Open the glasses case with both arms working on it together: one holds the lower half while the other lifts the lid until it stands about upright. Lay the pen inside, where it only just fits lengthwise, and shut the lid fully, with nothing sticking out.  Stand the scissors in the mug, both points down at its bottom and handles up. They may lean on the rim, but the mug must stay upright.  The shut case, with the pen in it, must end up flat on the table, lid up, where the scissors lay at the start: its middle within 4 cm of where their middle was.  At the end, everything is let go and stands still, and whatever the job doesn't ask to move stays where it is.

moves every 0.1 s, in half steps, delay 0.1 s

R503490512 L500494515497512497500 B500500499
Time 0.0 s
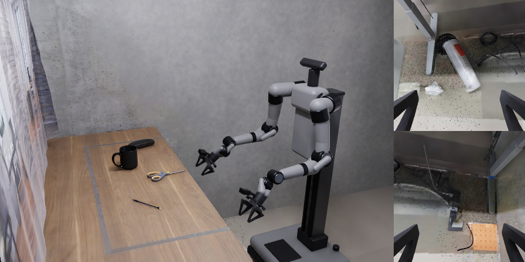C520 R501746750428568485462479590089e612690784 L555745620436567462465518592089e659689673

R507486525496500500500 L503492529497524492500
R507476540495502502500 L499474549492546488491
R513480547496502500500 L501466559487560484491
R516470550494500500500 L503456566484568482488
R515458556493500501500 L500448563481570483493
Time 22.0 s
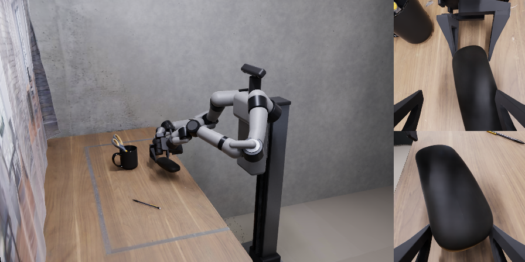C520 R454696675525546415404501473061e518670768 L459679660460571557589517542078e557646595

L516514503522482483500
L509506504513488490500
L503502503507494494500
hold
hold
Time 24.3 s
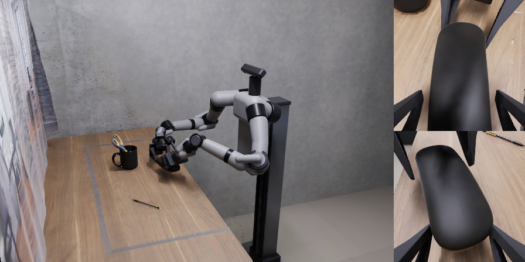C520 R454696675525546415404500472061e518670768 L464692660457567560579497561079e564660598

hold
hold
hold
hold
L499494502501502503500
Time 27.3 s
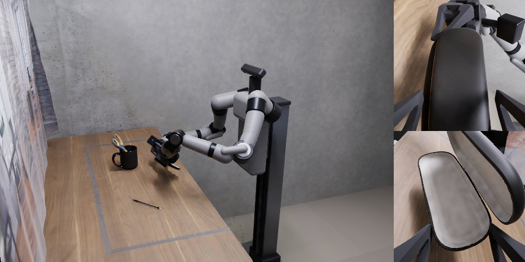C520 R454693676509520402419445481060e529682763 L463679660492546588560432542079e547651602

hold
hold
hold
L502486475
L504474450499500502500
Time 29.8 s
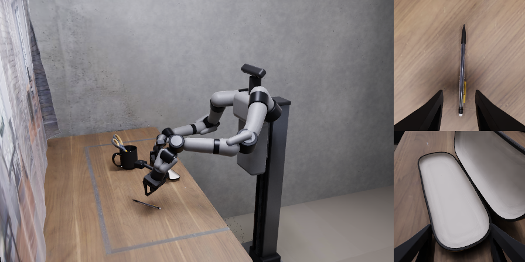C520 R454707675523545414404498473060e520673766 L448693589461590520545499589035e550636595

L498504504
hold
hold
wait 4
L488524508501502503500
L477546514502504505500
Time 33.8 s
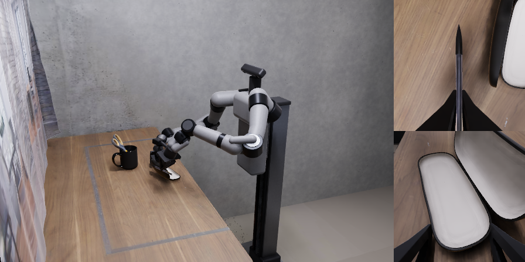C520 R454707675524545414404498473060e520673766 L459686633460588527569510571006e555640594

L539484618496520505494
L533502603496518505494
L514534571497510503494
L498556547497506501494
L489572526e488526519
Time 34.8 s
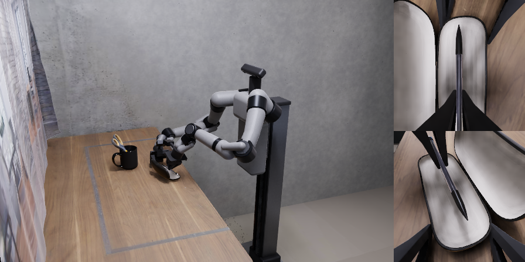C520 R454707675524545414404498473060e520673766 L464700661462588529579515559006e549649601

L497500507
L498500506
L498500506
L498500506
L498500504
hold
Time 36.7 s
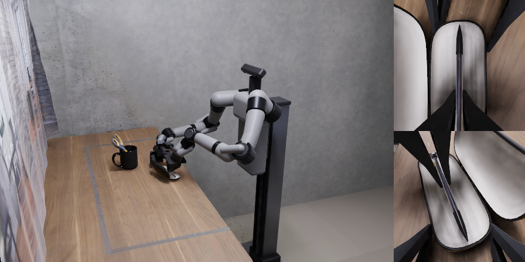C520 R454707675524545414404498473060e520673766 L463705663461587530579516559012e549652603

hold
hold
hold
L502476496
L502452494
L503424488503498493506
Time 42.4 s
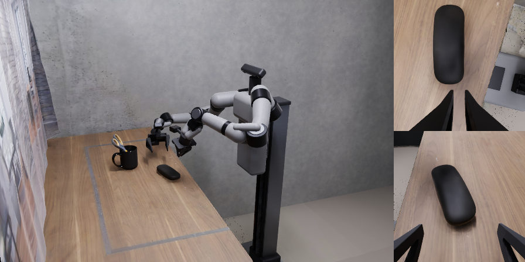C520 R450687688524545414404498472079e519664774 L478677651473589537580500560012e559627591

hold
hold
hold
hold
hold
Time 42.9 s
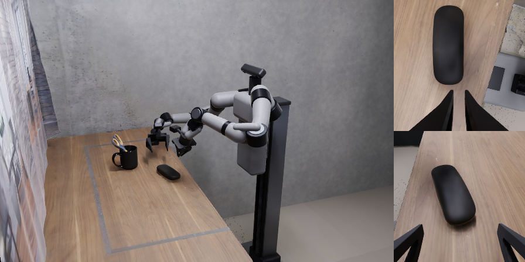C520 R450687688524545414404498472079e519664774 L478677651473589538580499560012e559627591

hold
hold
hold
hold
hold
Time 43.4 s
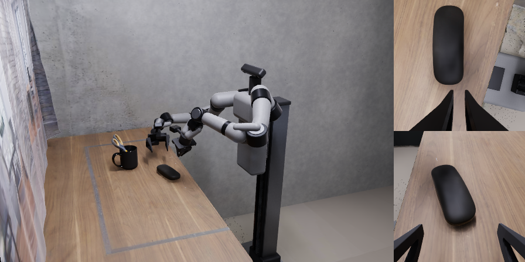C520 R450687688524545414404498472079e519664774 L478677651473589538580499560012e559627591

hold
hold
hold
hold
hold
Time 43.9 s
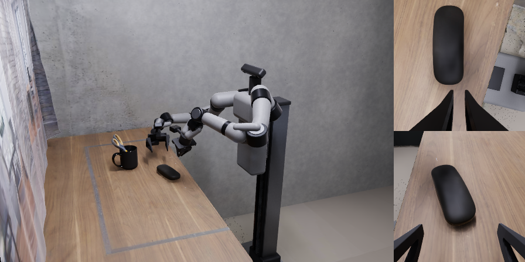C520 R450687688524545414404498472079e519664774 L478677651473589538580499560012e559627591

done
